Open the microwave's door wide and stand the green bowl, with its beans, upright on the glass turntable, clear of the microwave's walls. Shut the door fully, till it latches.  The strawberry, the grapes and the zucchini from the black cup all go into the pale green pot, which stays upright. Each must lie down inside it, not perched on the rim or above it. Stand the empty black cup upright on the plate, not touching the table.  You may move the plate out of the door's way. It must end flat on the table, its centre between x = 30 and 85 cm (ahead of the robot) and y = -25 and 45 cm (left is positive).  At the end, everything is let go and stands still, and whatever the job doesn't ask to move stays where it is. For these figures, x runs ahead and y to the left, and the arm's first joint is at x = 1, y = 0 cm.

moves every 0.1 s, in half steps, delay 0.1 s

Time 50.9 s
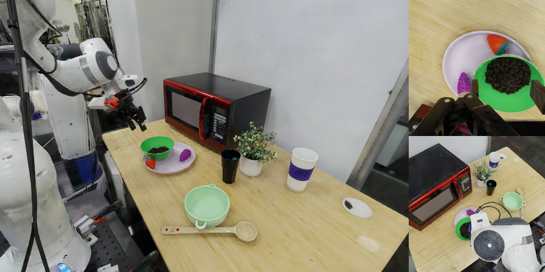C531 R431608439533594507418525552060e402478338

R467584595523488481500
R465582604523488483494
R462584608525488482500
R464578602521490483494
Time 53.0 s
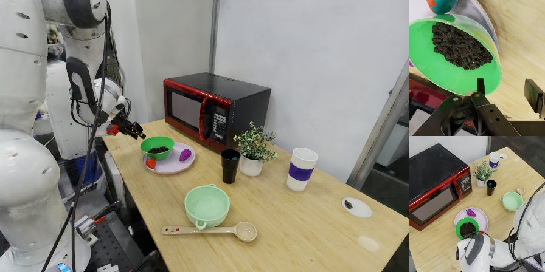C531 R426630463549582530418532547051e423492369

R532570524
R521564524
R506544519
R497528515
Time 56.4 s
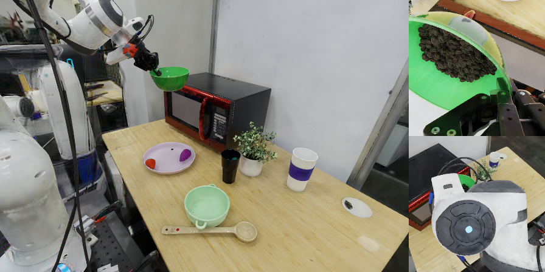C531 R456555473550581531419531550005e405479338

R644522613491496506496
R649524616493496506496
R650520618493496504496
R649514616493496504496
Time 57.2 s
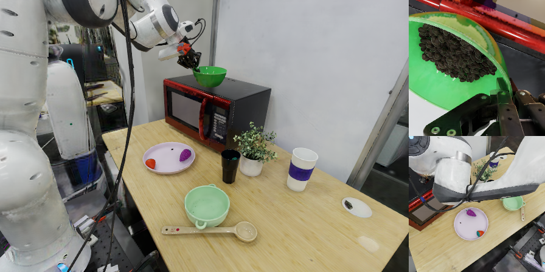C531 R497561501547584528418529549005e432494366

R559548557496496501496
R530544537496496501496
R514522519
R508502509
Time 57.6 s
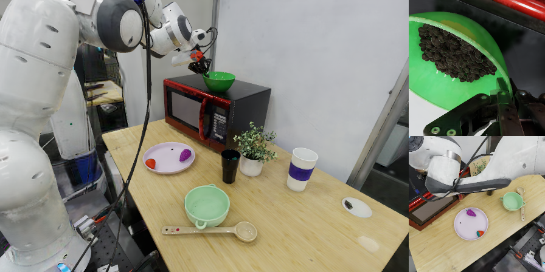C531 R503569508546584528417528549005e439502374

R506496501
R507496496
R507496496496496499536
R505496497498498498536
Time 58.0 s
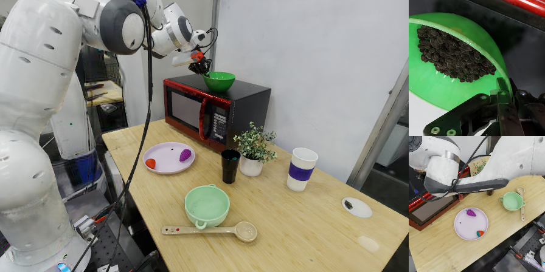C531 R504568508546584528417529548007e439503375

R502498500498498500533
R500504498498500500524
R498506498500500502515
R496506501500500502506
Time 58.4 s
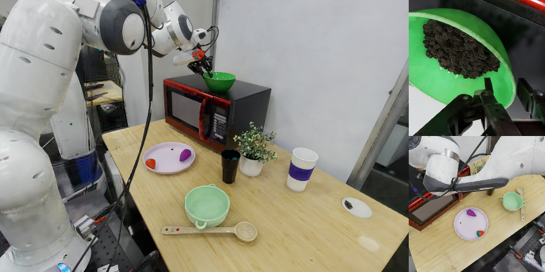C531 R505568508546584527417530547041e439503375

R496506501
R496504501
hold
hold
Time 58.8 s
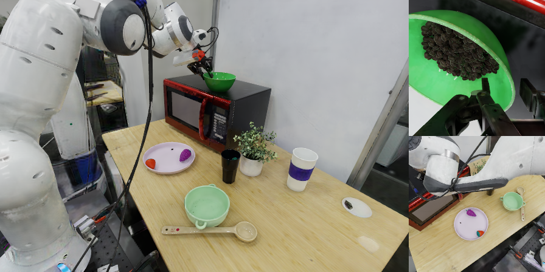C531 R505568508546585527417530547041e439503375

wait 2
R483476489
R467452478
R441432455
R418420430
R391442388
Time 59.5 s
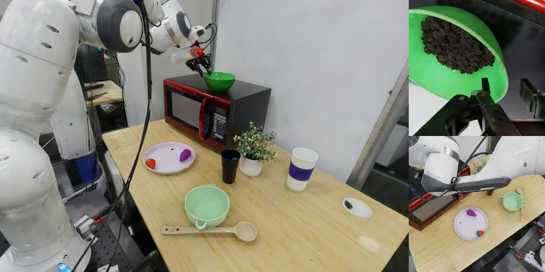C531 R500562508545584530416528547041e436499371

R372468357
R364496332494504499500
R364516322496504499500
R378550319492506502500
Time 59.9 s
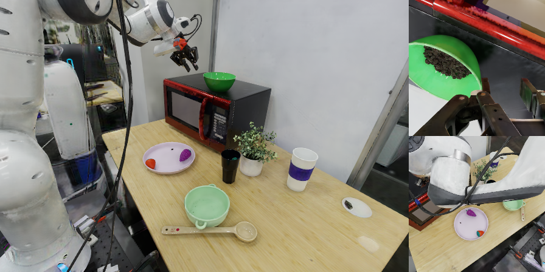C531 R481557493544585528415529545041e425488359

R393576322489508504500
R426616342483510508508
R455642366480510510508
R485662399476510513511
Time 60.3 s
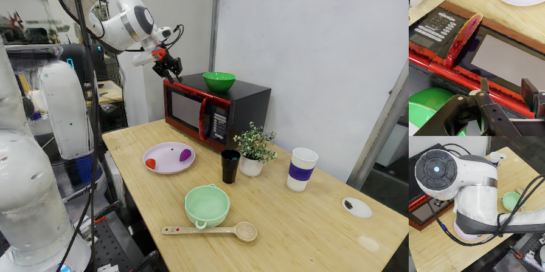C531 R468571472541589518416530544049e416481349

R505672427475510516505
R517676447475510518508
R525680462473510518500
R528680468473510518509
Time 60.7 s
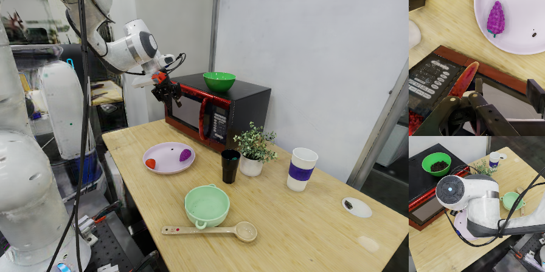C531 R468597461533594503415528544058e421484353

R531678473473510516505
R535664480478508511506
R536650486481508506500
R535626493488506501500
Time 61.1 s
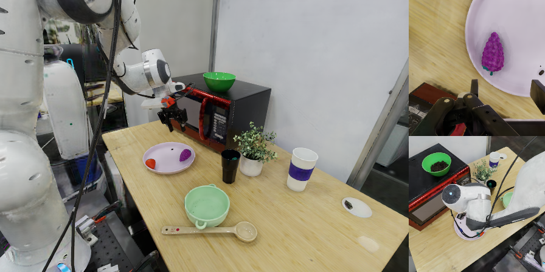C531 R471623454524597490414526543066e432492364

R535606499495504497500
R524564509
R515532513
R510506516503500495500
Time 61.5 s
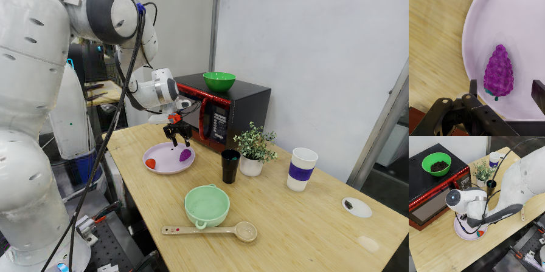C531 R474637452522596485414526543066e438499370

R507494515503500493500
R507492513503500493500
R506494509503500493500
R505496505
